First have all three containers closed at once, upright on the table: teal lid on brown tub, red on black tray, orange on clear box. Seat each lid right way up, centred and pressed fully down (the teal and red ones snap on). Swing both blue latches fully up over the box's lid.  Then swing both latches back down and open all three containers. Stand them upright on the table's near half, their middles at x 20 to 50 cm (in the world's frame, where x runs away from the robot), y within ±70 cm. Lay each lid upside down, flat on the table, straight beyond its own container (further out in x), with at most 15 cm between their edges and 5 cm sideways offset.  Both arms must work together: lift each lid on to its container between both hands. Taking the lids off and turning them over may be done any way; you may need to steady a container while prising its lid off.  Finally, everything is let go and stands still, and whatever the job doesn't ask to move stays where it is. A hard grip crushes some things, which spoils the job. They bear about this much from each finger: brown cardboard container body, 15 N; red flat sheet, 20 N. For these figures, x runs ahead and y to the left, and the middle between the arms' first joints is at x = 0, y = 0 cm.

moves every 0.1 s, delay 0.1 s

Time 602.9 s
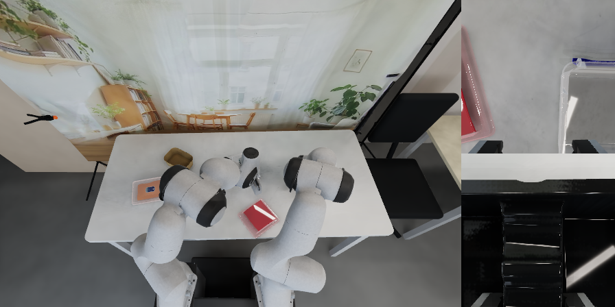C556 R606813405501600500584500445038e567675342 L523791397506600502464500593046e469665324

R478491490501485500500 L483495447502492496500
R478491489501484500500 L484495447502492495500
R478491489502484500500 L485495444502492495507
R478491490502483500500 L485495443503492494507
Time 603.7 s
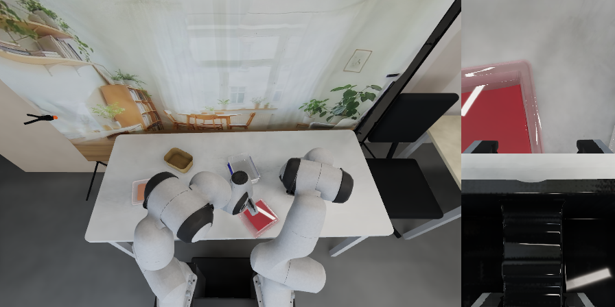C556 R595812402499600498596500473038e565672339 L516791371514599508454499589053e461656311

R479491490503483499500 L487497443503492494506
R479491490503483500500 L487499446503492495506
R480491490503484500500 L488500451502494496500
R485492492503488500500 L490499465502496497500
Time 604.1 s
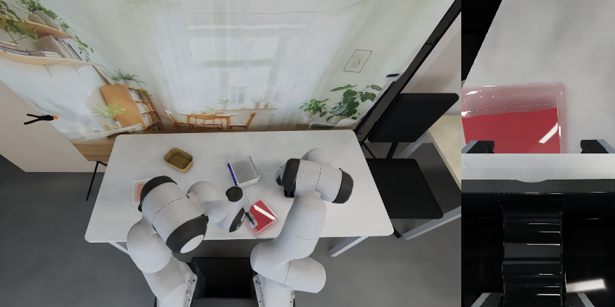C556 R589812401500600498599500490038e564670338 L514792356519597512447500585058e459654306

R491493493503493499500 L491503475502497498500
R495495495503496499500 L491506483502498498500
R497496496503498499500 L491509487
R497497496503499500500 L492511489
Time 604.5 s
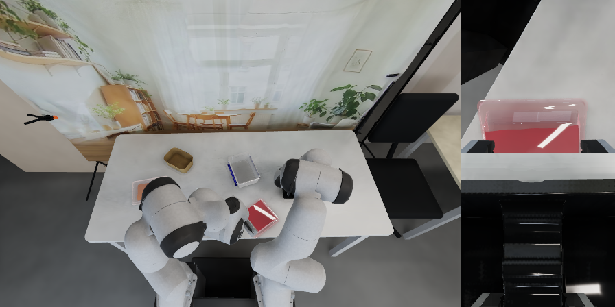C556 R587812400500600498600500497038e563669338 L513793348521597514444501583058e458653305

R497497497503499500500 L493512491501499500500
R498497497503499500500 L496512491
R498498498503499500500 L497511490
R498498498503499500500 L497509492
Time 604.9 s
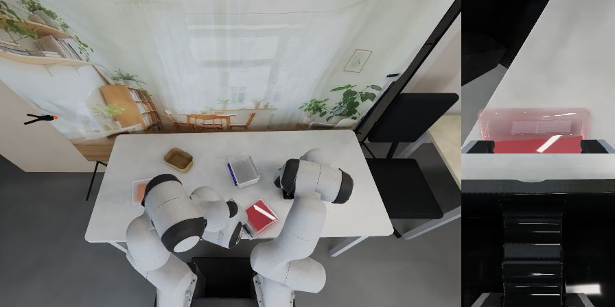C556 R587812399500600498600500497038e563669338 L511795346522596515443500582058e459654308

R498501498503499500500 L497506494e502505513
R498504498503499500500 L497504496e500504511
R498504498503499500500 L499503498
R498503498 L502502500
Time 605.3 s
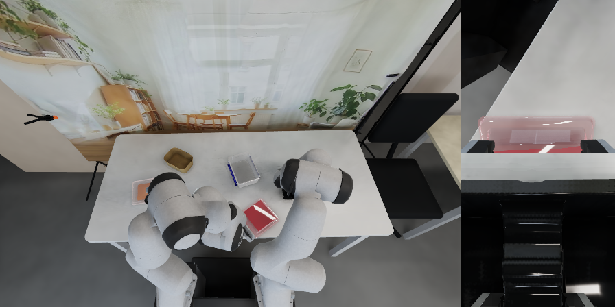C556 R587812399500600498600500498038e564669338 L510796344521597515443500582058e460655309

R498502499 L502503501
R498502498 L502503501
R498502498 L501503500
R498502498 L501502500
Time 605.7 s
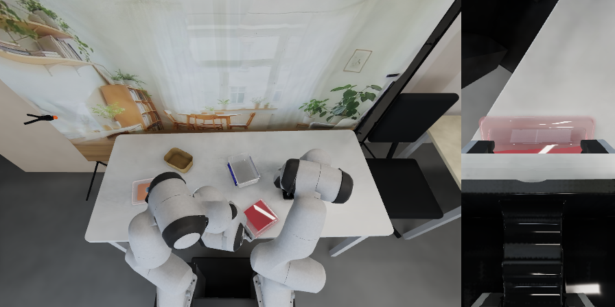C556 R587812399500600498600500498038e564670338 L510796344521597515443500582058e460655310

R498502498 L501502500
R498502498 L501502500
R498502498 L501502500
R499501498 L501502500
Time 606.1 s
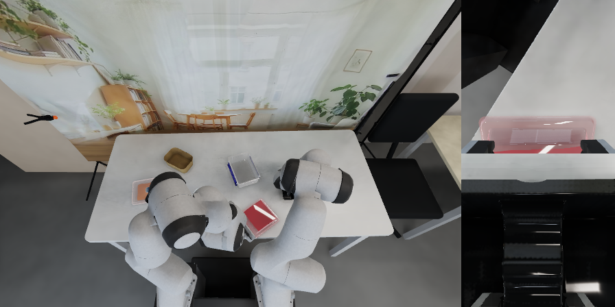C556 R587813399500600500600500499038e564670338 L510796344521597515443500582058e460655310

L501502500
L501502501
L501502501
hold
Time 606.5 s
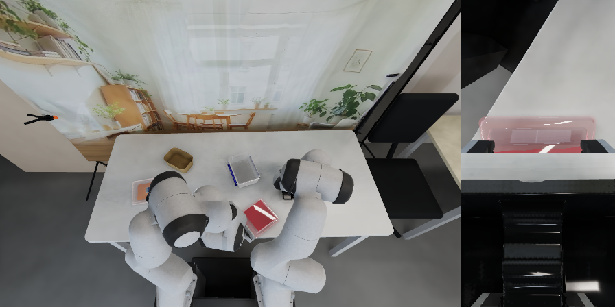C556 R586813399500600501600500499038e564670338 L511797344521596515443500582058e460656311

hold
hold
hold
hold
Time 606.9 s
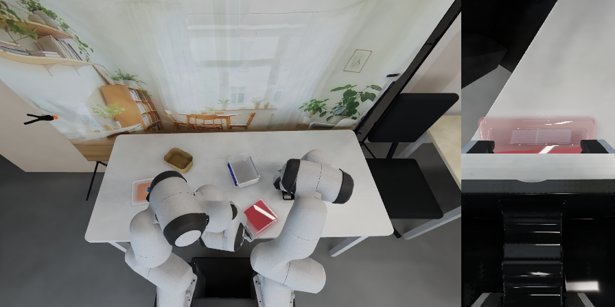C556 R586813399500600501600500499038e564670338 L511797344522596515443500582058e460656311

R499500500500501500520
R499500500500501500520
R500500500500500500513
R500499503
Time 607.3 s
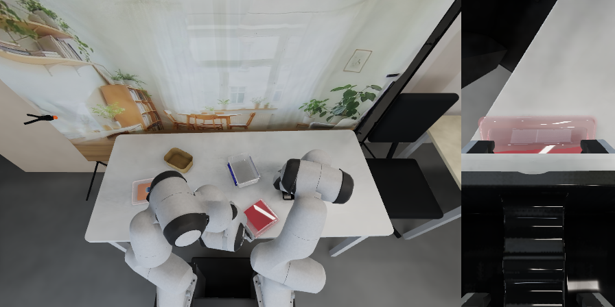C556 R586813398499600500600501498059e564670338 L511797344522596515443500582058e460656312

R501498504
R501498504
R501498504
R501498504
R500477503501501499500
R498456501
R491445491502506500500
R484441478502510500500
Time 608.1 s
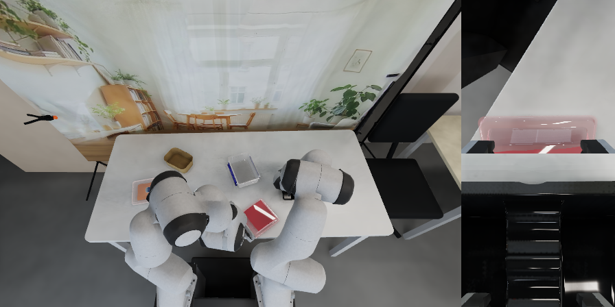C556 R586810399500600501600500498059e563667335 L511797344522596515443500582058e460656312

R476452464502515502500
R471465455502517503500
R473477458502516503500
R475484458502518504500
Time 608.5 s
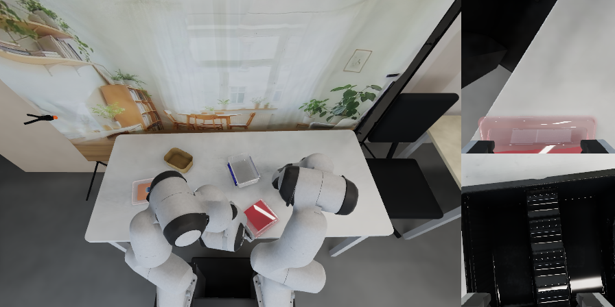C556 R581799391498600504599503486059e559659324 L511797344522596515443500582058e460656312

R477489457502521505500
R482490466502518504500
R485491468500519505500
R487491470499521507500
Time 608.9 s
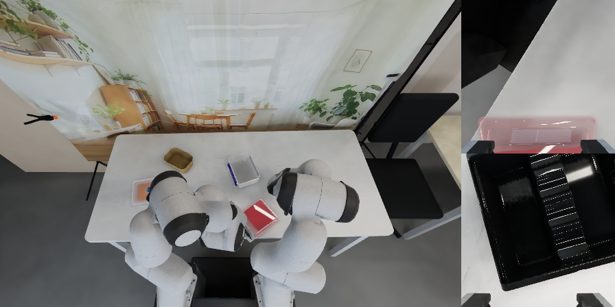C556 R575798379494600506595508468059e555655317 L511797344522596515443500582058e460656312

R486491475497524509500
R485492479494524510500
R482492488491524509500
R479492495488525509500
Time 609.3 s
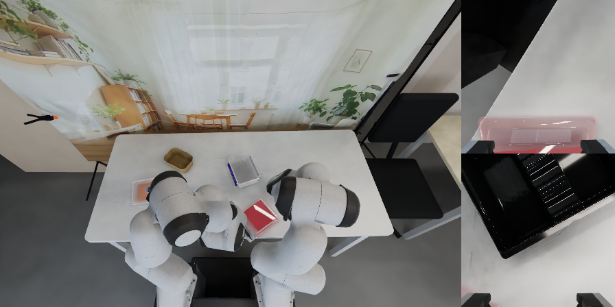C556 R571798372487599505584514448059e554653313 L511797344522596515443500582058e460656312

R474492503486524507500
R472493509486521505500
R476494511488516503500
R478496512490512501500
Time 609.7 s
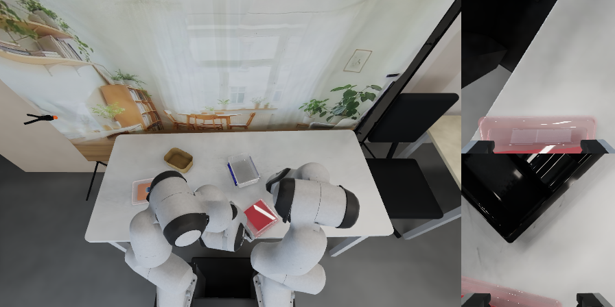C556 R565797371480598497569512428059e553652312 L511797344522596515443500582058e460656312

R481498510491509500500
R484500509492508499500
R485501509492506499500
R487502509493506500500
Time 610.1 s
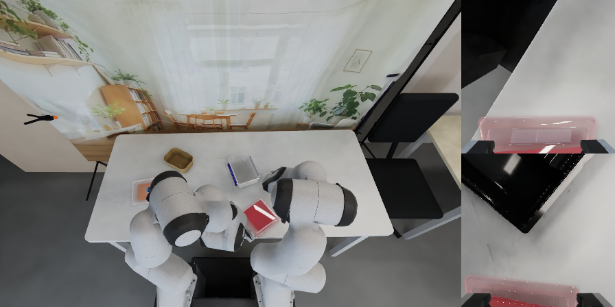C556 R561797373479598492562507422059e552653313 L511797344522596515443500582058e460656312

R488502509493505500500
R488502509493505500500
R489501508493504499500
R491501507495503499500
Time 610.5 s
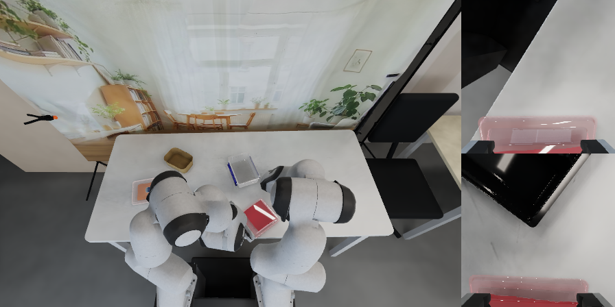C556 R558797374479597489558504419059e552653315 L511797344522596515443500582058e460656312

R494500506496502499500
R496499504497501500500
R497499504497501500500
R497498504497501500500
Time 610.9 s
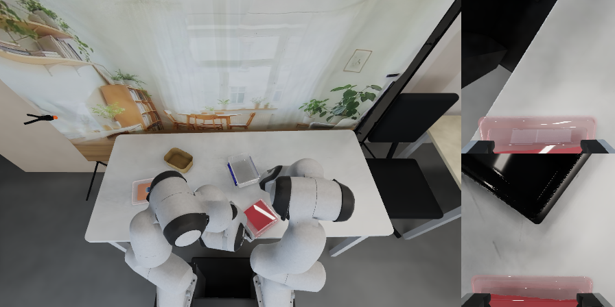C556 R557798375479597488557502418059e552654316 L511797344522596515443500582058e460656312

R497498504497501500500
R497498504497501500500
R497498504497501500500
R497498504497501500500
R498499504
R499500503
hold
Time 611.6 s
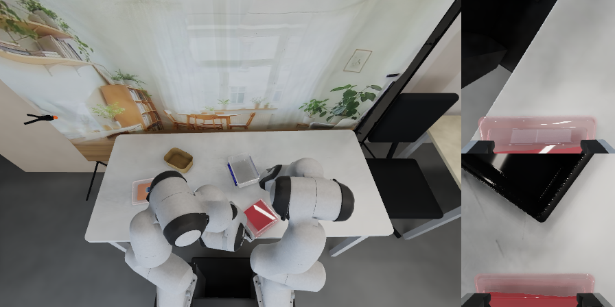C556 R556797376479597487556501417059e551654316 L511797344522596515443500582058e460656312

hold
hold
hold
hold
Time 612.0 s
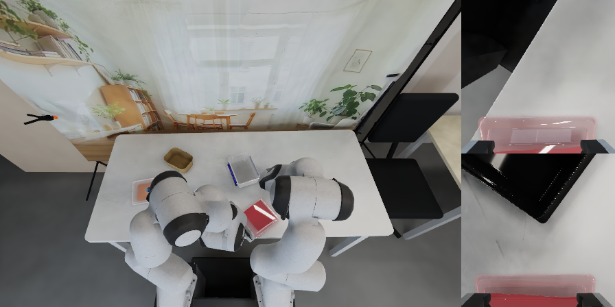C556 R556798376479597486556500417059e552654317 L511797344522596515443500582058e460656312

hold
hold
R496511497 L503512502
R492522495 L507524505
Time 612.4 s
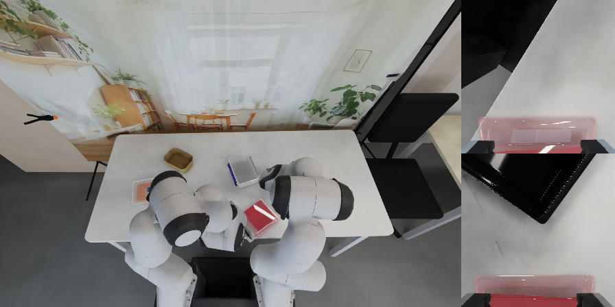C556 R556798376479597486556500417059e552654317 L511797344522596515443500582058e461657313

R489532493 L510535507
R488536493 L513540509
R489530494 L511535508
R492524496 L509529508
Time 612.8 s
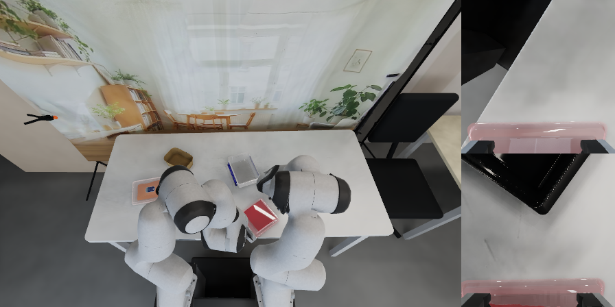C556 R553805374479596484556498417059e552657323 L513804345521596516442499582058e465662322

R495518499 L507523507
R497512501503499500500 L505515506
R498508503503499500500 L504511505
R498506502503499500500 L503508505
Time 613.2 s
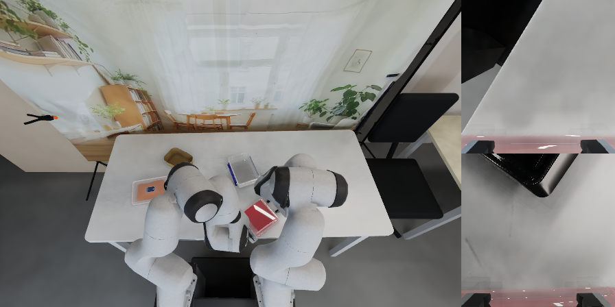C556 R552810372479596483556497417059e553660328 L514810346521597515442500581058e468668329

R497505502503499500500 L503506505
R494504499503499500500 L506504508
R491503497503499500500 L509503509
R492502497503500501500 L509502509
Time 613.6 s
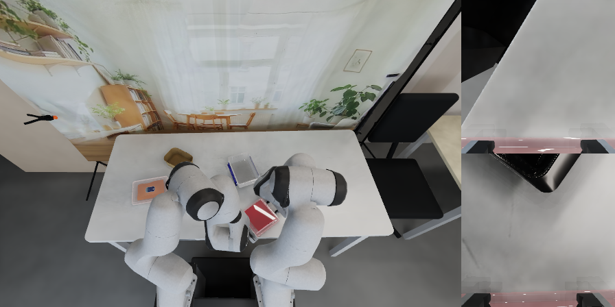C556 R551811372479596483556497417059e553661329 L515812347521597515442500581058e469670331

R492501495503500500500 L509502507
R492501494504500500500 L510502505
R494500493504499500500 L509502504
R493500492503499500500 L509502504
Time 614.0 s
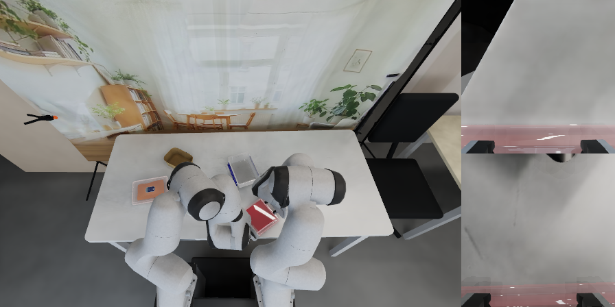C556 R549812372479596483556498417059e553661330 L517812349522596516442499581058e470671331

R493500491 L510501504
R492499491 L511501504
R492499491 L512500504
R492499491 L512499505
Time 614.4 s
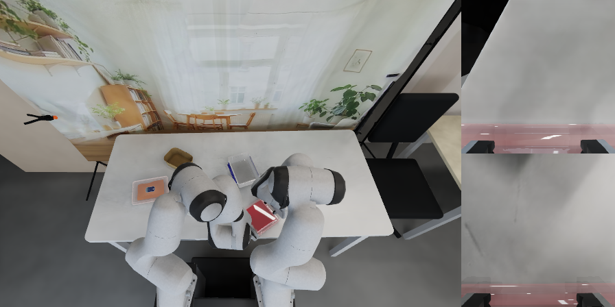C556 R549812372479597484556498417059e553661330 L517812350521596516442499582058e471671330

R493499492 L512499505
R493499492 L512498505
R493499492 L512498505
R493499492 L512498505
R493499492 L512498505
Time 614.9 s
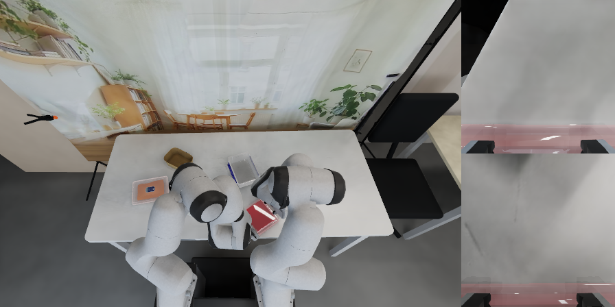C556 R549812372479597485556499417059e553661330 L517812350520597516442498582058e471671330

R493499491 L512498505
R493492491 L512491505
R493485492 L512484504
R493469492 L512468505
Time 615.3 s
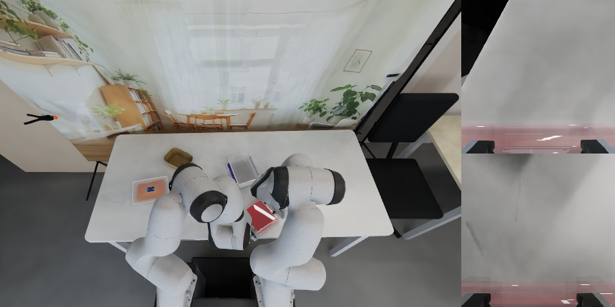C556 R548812372480597485556499417059e552660328 L517812350520597516442499582058e472670329

R494454492 L512452505
R502449496500503500500 L519444511500504497500e489457427
R512449498500505499500 L527441515501506495500e487461428
R522463501499509499500 L536451521500509495500
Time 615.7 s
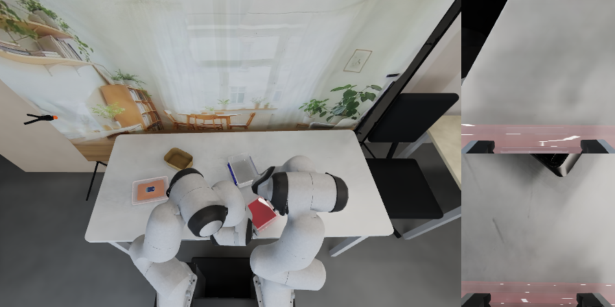C556 R549803374479597487555501417059e551656321 L517806352518597515444498583058e472664318

R529477504499511500500 L542463526499511495500
R530488505498512500500 L542475528499512496500
R532496509497512501500 L544483532499512497500
R532499513497513501500 L545488535499513498500
